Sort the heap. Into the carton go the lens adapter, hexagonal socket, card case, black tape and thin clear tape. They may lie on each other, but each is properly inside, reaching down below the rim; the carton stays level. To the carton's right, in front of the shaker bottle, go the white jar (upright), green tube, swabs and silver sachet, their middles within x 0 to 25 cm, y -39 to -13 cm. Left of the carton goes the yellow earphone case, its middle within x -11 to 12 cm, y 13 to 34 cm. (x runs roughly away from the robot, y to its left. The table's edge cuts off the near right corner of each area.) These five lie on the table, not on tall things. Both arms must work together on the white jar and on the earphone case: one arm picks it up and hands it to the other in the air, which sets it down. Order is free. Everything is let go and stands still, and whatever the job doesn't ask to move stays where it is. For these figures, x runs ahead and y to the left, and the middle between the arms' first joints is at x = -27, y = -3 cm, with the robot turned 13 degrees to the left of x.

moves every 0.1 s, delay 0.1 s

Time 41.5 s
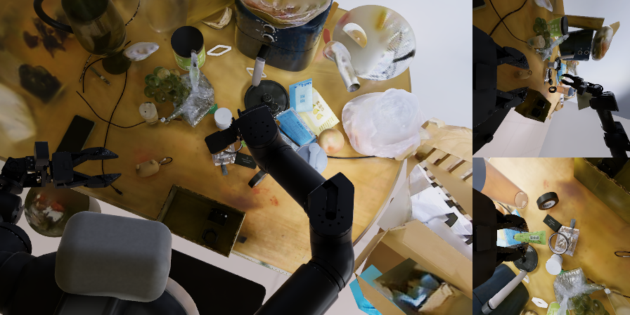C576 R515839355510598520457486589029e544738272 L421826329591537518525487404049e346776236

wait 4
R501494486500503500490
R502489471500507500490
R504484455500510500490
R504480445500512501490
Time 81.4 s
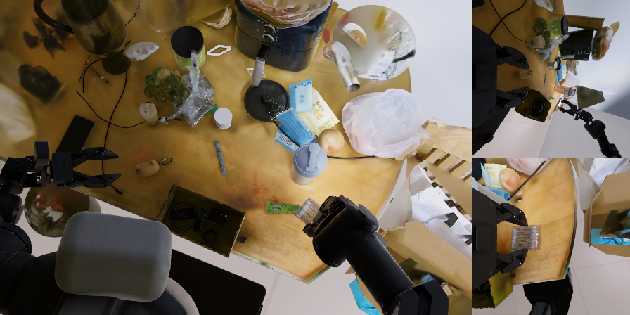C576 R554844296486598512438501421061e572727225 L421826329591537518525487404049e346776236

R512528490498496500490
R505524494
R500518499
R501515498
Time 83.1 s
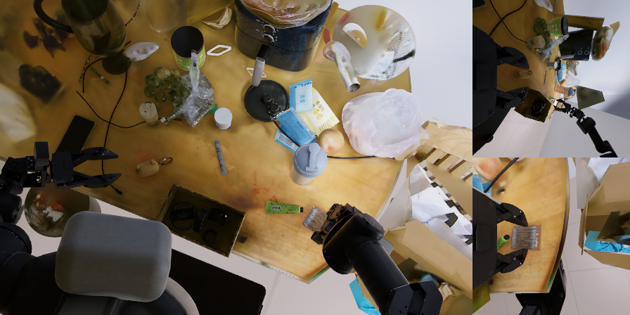C576 R559857293486598510442500418061e571733227 L421826329591537518525487404049e346776236

R501500499500500500516
R500500500500500500507
hold
hold
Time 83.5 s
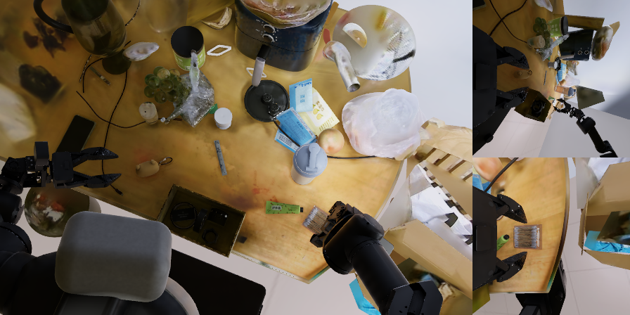C576 R559857293486598510442500418078e571732226 L421826329591537518525487404049e346776236

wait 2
R501485499
R502470499
R497460503501503500500
R491458506501505500500
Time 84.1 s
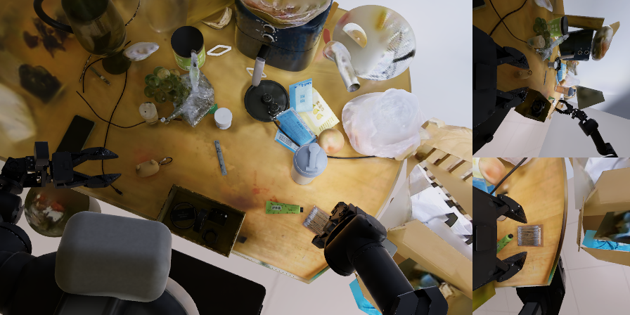C576 R559850292486599509441499419078e572730224 L421826329591537518525487404049e346776236

R472468512501507500500
R458479516502510500500
R444487519501510501500
R442491520501511501500
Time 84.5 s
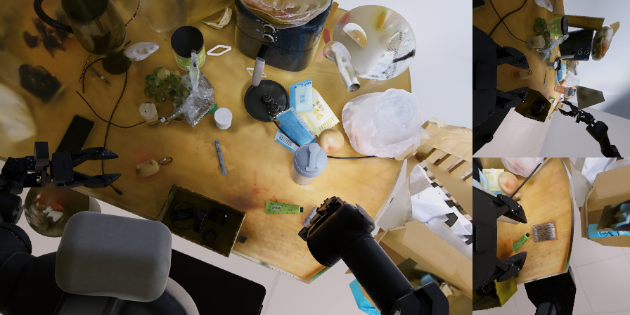C576 R548839295489599512430500429078e572727226 L421826329591537518525487404049e346776236

R442493523501511501500e489523535
R445494522500511501500e485527535
R447496528501512502500
R449497531501512501500
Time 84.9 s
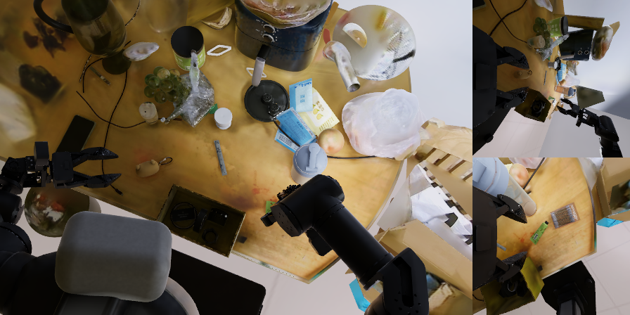C576 R525837304491599514418500442078e567735240 L421826329591537518525487404049e346776236

R452498536500513501500
R452499540500513501500
R456500544500513500500
R458501545500513500500
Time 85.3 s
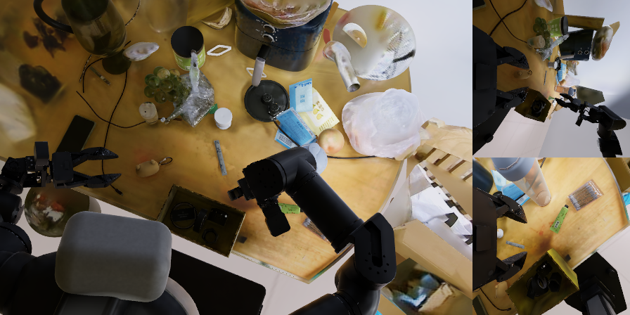C576 R506836319493599516409500459078e555743257 L421826329591537518525487404049e346776236

R463504545500514500500
R465506543500514500500
R477513530500509500500
R487518517500504500500e476511511
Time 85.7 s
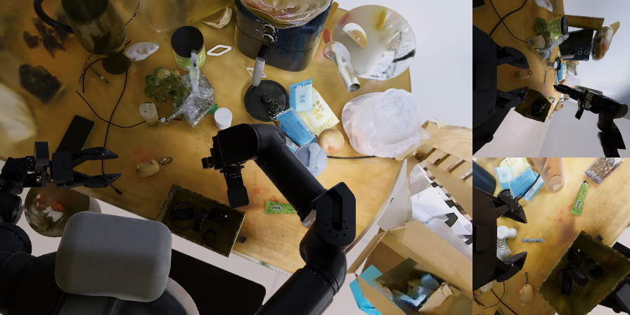C576 R490838336496598517403500477078e540746271 L421826329591537518525487404049e346776236

R497514506e488509504
R496504501
R498499501
hold
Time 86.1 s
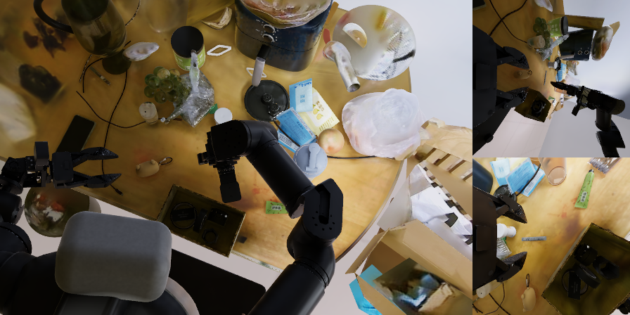C576 R488842339497599517402500480078e535749274 L421826329591537518525487404049e346776236

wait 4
R497513503500498500460
R495527505500496500460
R497530502499497500466
R499525501499498499484
